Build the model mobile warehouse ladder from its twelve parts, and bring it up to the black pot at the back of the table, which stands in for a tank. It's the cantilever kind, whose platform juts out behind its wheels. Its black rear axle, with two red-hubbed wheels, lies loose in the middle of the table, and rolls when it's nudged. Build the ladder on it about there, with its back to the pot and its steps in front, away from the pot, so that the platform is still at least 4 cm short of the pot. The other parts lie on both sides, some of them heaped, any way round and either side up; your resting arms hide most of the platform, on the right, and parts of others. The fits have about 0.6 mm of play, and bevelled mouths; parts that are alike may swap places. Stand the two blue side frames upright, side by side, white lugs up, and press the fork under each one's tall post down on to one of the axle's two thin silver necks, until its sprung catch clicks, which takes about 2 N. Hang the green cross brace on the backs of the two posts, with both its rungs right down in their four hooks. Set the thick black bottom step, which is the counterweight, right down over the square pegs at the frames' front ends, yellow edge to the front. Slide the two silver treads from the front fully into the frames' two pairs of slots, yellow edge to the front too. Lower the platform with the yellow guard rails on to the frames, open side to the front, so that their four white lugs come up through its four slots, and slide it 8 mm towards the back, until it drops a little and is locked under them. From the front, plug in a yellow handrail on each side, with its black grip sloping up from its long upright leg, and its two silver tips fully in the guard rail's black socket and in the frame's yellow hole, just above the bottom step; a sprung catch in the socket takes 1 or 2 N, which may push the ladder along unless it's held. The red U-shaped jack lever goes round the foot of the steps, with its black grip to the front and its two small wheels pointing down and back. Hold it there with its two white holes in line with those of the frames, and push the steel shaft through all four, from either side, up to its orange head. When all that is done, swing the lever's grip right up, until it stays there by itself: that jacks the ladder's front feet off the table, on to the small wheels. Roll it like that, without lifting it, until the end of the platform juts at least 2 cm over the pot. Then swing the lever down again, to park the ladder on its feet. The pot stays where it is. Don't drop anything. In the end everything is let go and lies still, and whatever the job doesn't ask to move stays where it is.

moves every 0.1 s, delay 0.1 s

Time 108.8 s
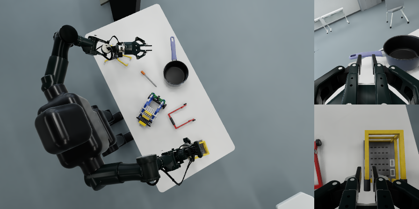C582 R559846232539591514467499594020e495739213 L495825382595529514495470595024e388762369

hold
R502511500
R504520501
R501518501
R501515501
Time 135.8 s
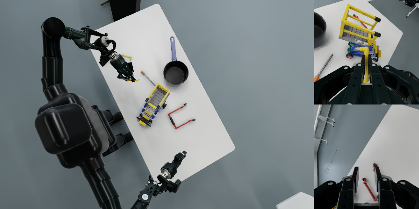C582 R542816224563551558510420560029e470741152 L472811325557558441543540581008e385735366

R491494522506496503500e503503501 L509479490495499493493
R489495522506495503500e503504501 L509479491496499493493
R485497523507495505500 L513472488494499491493
R483494530509494505500 L515467486493499490493
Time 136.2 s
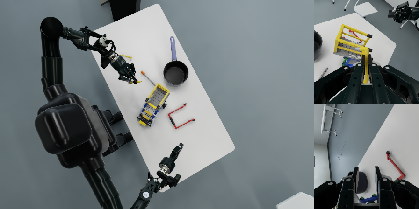C582 R539813234557548567509415553029e472742152 L476803321563548439545541579008e383736367

R489494522506495503500 L509478490495499493493e495506502
R489495521506496504500 L509478491495498493493e495507502
R487492526508496505500 L513473490493497492493
R483491530509494505500 L515468488493498491493
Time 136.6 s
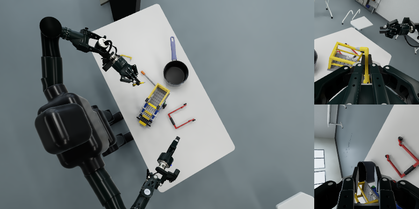C582 R533810245548543577512410543029e475742155 L481790316570533437549542576008e382737367

R488494520506496503500 L509480491496499494493
R488494520507496504500 L511480491494498493493
R485491526510496505500 L516473490492497491493
R484491528510495506500 L516471488492497491493
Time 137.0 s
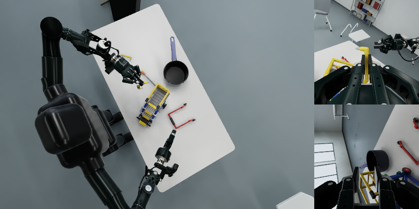C582 R527807254541536584515407532029e479742158 L487780313575519437551543574008e384738367

R482491529510495507500 L518472489490496492493e509511502
R483489530512496507500 L520473490488494492493e513514502
R485491525510496506500 L517480493490495494493
R485491524510497508500e509513507 L517483494490495495493
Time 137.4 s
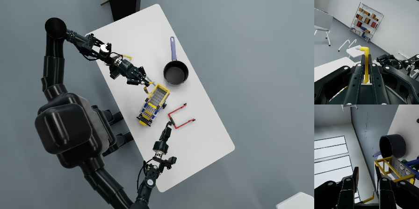C582 R521803264534526590522404520029e483743163 L494769310581503441551546572008e387741368

R486487527513498509500e510516508 L523480497487492494493
R489495518509498507500 L515488497490495496493
R490495517509498508500 L515493498489495498493
R491487522513500510500 L522491504486491497493
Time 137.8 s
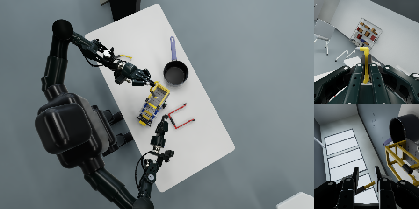C582 R515798275527514595533406505029e488749166 L502762309586487450548554569008e394746368

R489486524514500511500e509523509 L523495504484490499493e518531498
R490488521514501512500e507527507 L522501505483490501493e516536497
R495493516514503514500 L520508509482490502493
R497492515514503513500 L519513509483490503493
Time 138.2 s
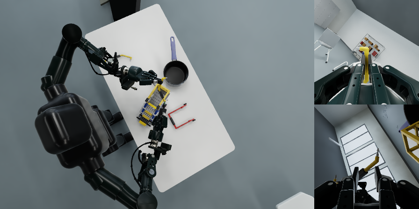C582 R512791283528498596547413485029e491756170 L511760312592477468539568562008e401756366

R500493512512503512500 L516515507486491504493
R502496509510503510500e500526502 L512515504488493504493e508533492
R503498506508503508500e498526500 L509513504490494503493e503534493
R502503502504502506500 L505510504493496502493
